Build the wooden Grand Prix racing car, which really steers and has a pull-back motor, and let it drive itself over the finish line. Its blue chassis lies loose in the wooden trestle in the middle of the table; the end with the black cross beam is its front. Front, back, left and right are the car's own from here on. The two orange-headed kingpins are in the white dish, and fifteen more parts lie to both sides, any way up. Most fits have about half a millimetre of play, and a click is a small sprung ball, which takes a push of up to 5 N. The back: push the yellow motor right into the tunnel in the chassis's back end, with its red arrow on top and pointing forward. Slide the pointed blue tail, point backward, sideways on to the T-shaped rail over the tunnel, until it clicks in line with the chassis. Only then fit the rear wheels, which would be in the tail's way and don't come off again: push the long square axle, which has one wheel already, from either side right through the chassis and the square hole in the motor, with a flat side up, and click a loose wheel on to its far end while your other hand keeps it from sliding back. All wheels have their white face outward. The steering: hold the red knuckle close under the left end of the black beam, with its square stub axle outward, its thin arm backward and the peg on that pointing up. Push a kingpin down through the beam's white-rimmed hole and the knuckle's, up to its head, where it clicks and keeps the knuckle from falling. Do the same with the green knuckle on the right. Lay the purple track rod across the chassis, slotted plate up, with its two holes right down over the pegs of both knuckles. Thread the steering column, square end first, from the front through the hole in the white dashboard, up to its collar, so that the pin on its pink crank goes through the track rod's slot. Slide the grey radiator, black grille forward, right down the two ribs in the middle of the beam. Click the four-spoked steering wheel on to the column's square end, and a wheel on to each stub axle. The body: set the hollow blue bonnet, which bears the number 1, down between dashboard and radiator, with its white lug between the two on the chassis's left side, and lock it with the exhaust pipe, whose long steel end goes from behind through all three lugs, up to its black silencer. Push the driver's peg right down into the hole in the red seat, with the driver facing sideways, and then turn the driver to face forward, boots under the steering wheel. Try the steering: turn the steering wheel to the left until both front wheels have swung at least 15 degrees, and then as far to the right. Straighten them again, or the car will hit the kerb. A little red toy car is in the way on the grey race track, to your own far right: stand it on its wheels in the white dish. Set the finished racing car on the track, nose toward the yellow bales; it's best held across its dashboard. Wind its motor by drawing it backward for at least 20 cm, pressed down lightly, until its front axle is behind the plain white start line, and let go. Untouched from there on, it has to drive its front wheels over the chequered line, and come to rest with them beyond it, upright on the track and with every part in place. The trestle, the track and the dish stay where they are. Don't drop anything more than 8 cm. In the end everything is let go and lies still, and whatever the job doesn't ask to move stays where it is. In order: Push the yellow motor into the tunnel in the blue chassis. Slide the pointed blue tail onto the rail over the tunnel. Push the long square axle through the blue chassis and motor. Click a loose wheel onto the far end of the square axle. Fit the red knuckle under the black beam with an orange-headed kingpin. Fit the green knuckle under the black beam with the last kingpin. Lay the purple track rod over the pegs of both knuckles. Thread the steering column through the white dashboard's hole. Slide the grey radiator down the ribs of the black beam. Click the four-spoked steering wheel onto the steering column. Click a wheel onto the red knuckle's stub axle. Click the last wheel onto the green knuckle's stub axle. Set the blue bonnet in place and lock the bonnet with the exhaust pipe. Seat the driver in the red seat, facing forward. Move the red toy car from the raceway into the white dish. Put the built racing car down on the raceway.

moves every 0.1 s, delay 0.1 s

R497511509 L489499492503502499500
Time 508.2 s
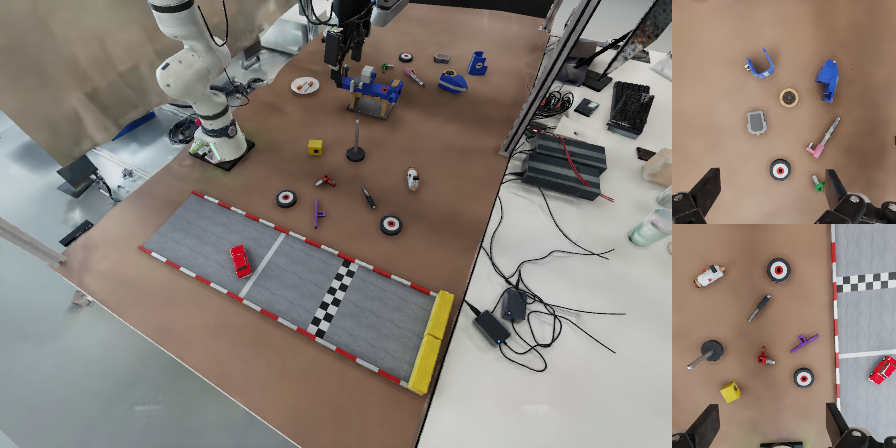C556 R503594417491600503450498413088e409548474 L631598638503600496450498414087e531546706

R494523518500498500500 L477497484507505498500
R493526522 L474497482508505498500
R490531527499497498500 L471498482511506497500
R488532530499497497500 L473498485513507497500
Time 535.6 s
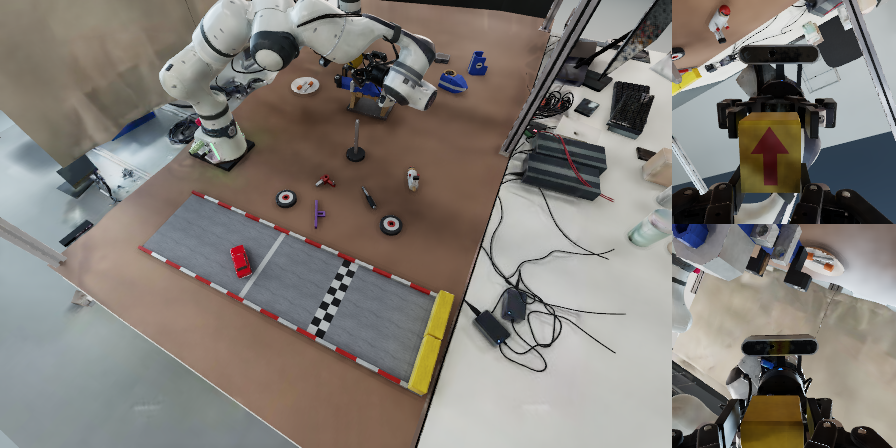C556 R512649537434505575433542439060e458591467 L513639530566497425567458561045e510565663

R500499498
R500500498
R501500498
R501500498
R501500498
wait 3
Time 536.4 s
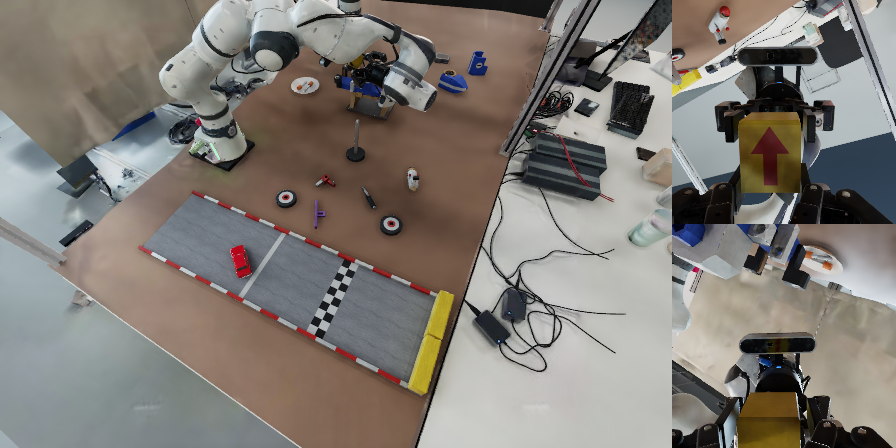C556 R512649536434504575433542439060e458592467 L513639530566497425567458561045e510564664

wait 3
R510499489 L509496510501499504490
R520499478 L520493519503498507490
R522499475 L523492521503497508490
R524497467498501498528 L529493522505496510490
R521497460496501496528 L535495524506493512490
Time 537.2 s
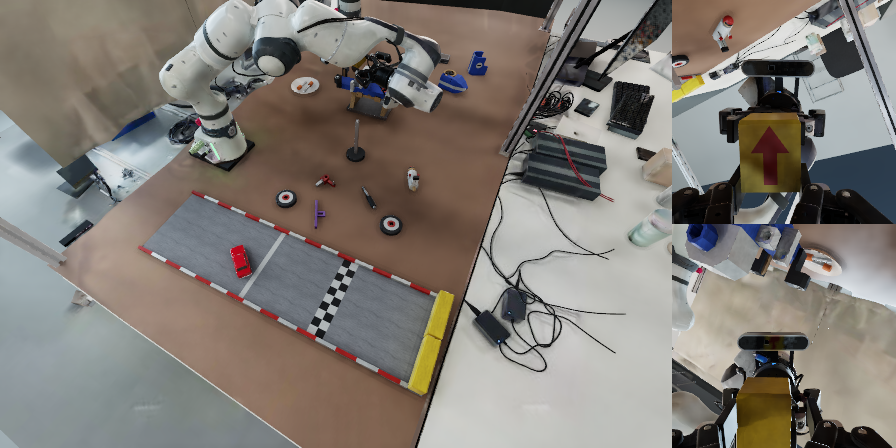C556 R517648532434505575433543439062e459595466 L516639532566504425570462560045e512561668

R517497457495500495526 L536497525506492512490
R512497467496501496517 L538500523507491514490
R508498484498501498508 L539504520509492517490
R504500497 L541508516510491519490
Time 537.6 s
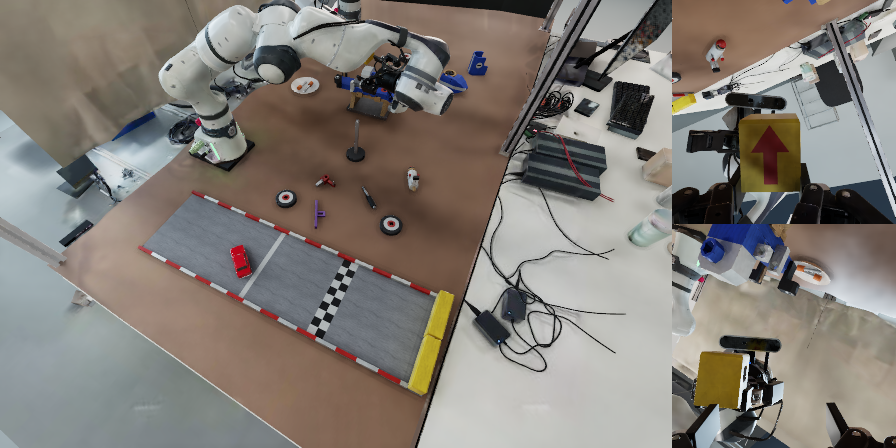C556 R521647520435511576434543438088e460598464 L528639539571519432570469564045e515556674

R502502503 L544510514511491520490
R500498496494500494500 L545512511511491520490
R499494487488501489500 L544513509511491520490
R496490492483502483500 L544515505511491520490
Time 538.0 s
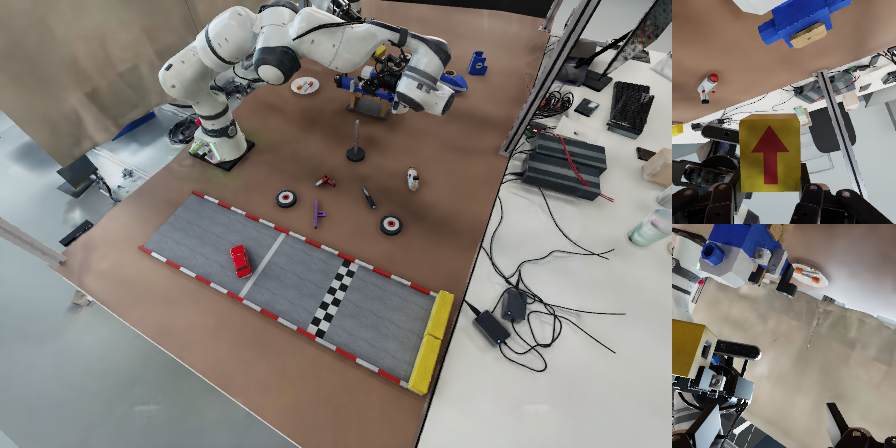C556 R521647519435514575436542436088e459595464 L541643544570541442569478568045e518553679

R493488499481503479500 L543516501511492521490
R488491512480504477500 L543517498511492521490
R482498521479503477500 L543518496511492521490
R479506525479503477500 L542521494511492521490
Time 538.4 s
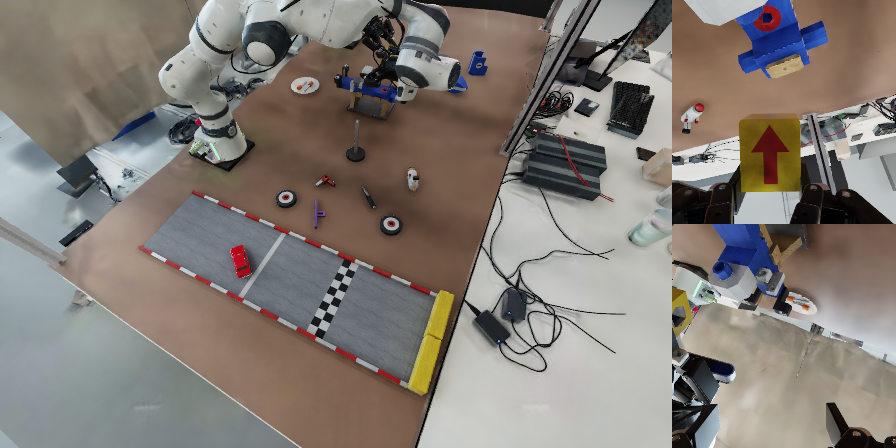C556 R523643520442538572442542430088e452582467 L553648547564562454566486573045e523553681

R478511526479503478500 L541525491511492521490
R478515524479504478500 L540529489511493521490
R479516522479504478500 L540532487511493522490
R480517520479504478500 L539535485511493522490
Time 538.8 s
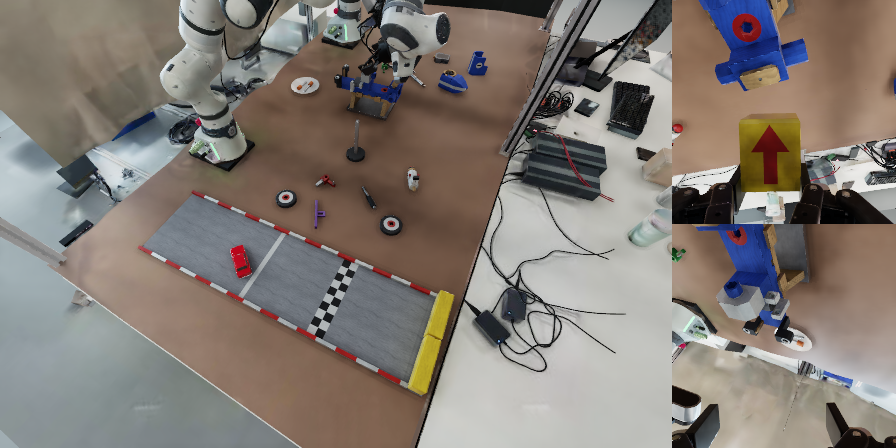C556 R522644530453562563448539424088e441567476 L566653549553578467561492579045e529555679

R481517519479503477500 L538536483511493523490
R482517518479503477500 L536538482511493523490
R483517517478504478500 L535540483512492523490
R484517517478504478500 L531542483513492523490
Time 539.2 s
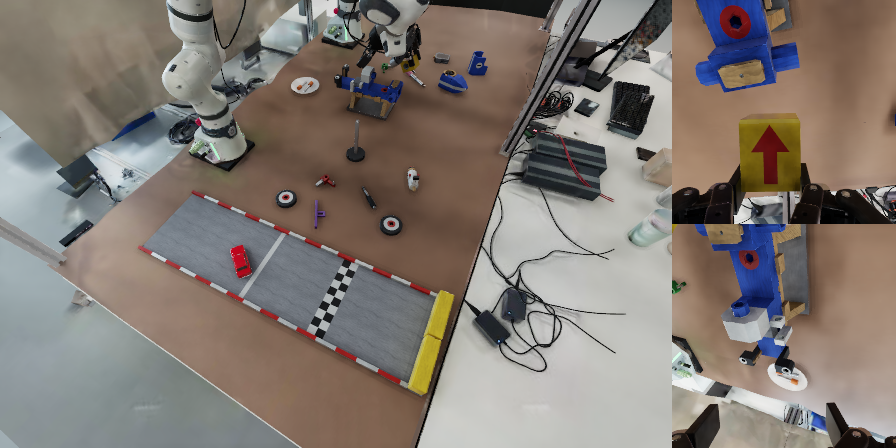C556 R520648538470581551454535418088e429556484 L577661547536590478555498583045e539562673

R485517517478504479500 L528544481513492523490
R487518516479504479500 L522547479513492524490
R489519515479504479500 L517550476513492525490
R490519513480504479500 L504553474512493523490
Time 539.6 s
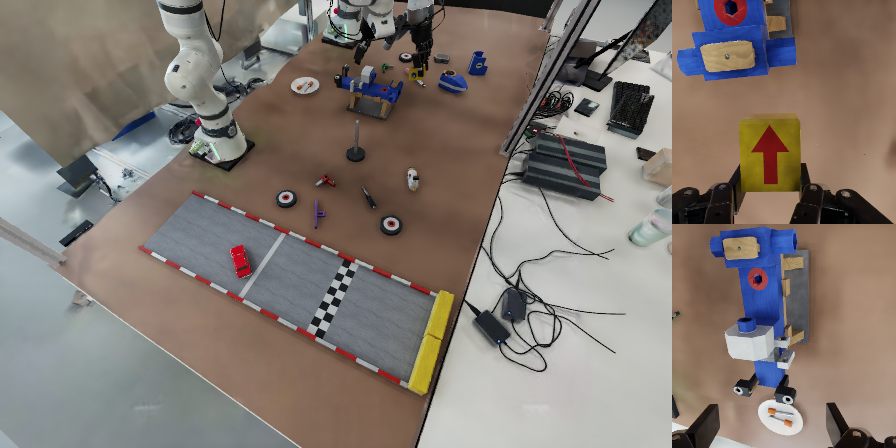C556 R520651546488593534458526413088e419551490 L585671545518598490547500588045e548574665

R491518512481504480500 L493555471510494521490
R491515507486503484500 L488547474508495516490
R493515507486503483500 L481540483506497511490
R497516507484503482500 L478532492505499507490
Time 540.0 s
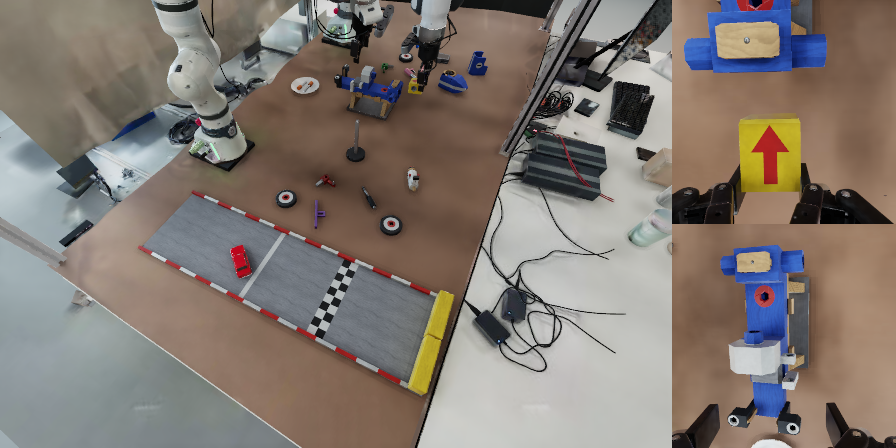C556 R520655552505598518460519410088e413549494 L583683539503600497542502591045e553588656

R499519509482503480500 L483521498504500505490
R498520515482503480500 L489513501504499503490
R499521517483502480500 L495508502503499502490
R501523518483502480500 L498507502503498502490
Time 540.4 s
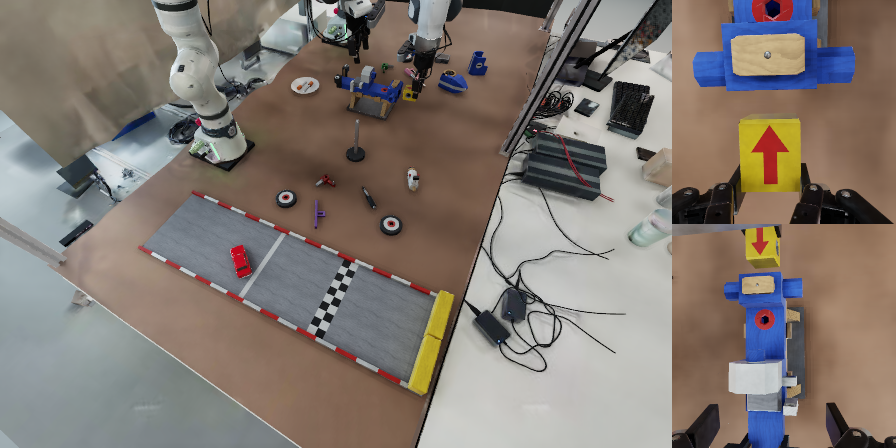C556 R522659556525597497459508409088e413550497 L580687538500600498543502590045e553592654

R504525517486501482500 L498507502503498502490
R505526517489501485500 L498507502503498502490
R506524514491500489500 L498507502503499502490
R506518510494500493500 L499506501
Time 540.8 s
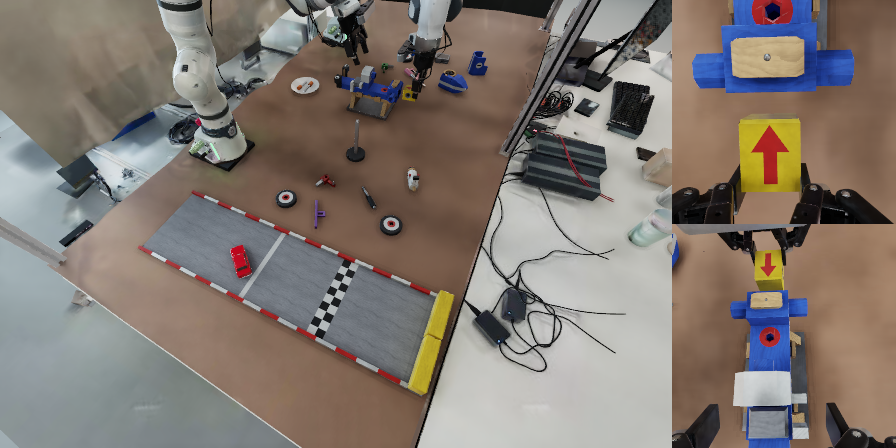C556 R524665560542589483458503409088e417551500 L579688539499600499542501591045e553592654

R505516506496499496500 L499505499
R504513503497499498500 L500502499
R503513500
R501513500
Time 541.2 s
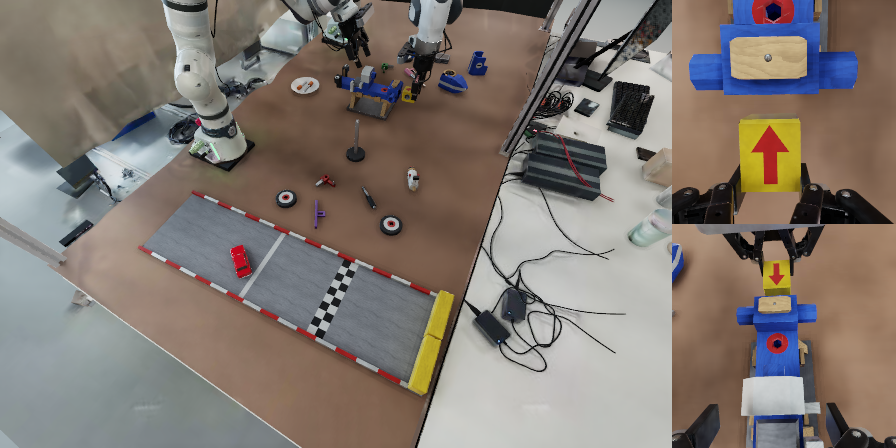C556 R527668562545587480457502410088e421554502 L579689539498600500542500591045e553594653

R500513500
R499514501
R498512501
R497510502
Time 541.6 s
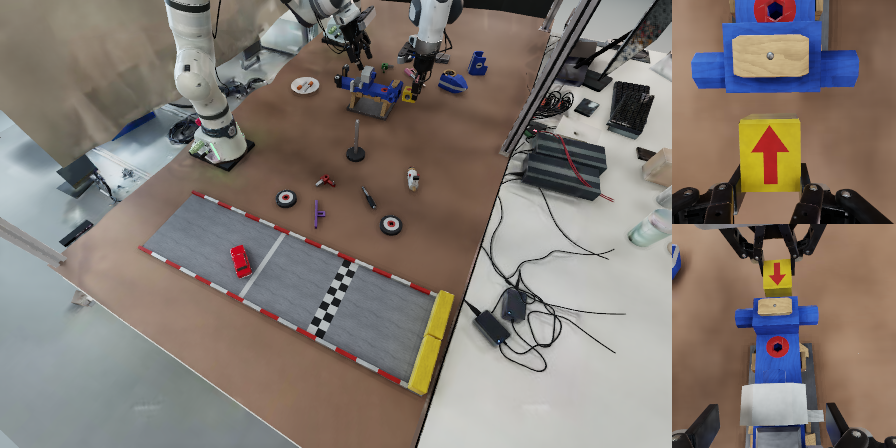C556 R528670561546587480457502410088e423555502 L579689538498600500542501591045e553594652

R495507502
R494505502
R494504501
R494504501
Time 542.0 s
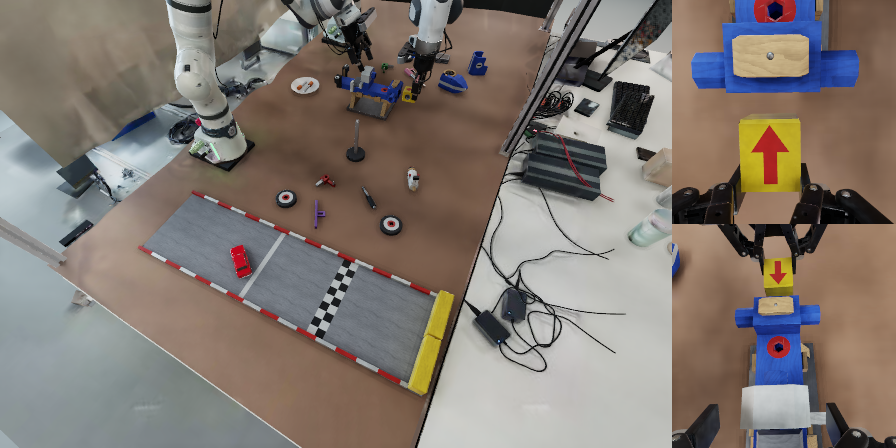C556 R529671562545587480457501410088e424555502 L579689538498600500542501591045e553594652

R494504500
R494504499
R495503498
R496502498
